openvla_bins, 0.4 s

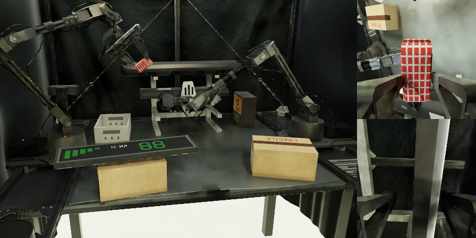R 34 -111 1368, -16 -27 95, -5 -96 -28, 54. L -132 -209 1088, 61 78 15, -78 55 32, 38. Camera 459, 0 -96 -29

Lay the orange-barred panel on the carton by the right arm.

128 128 131 128 127 128 255 124 125 129 131 128 126 0
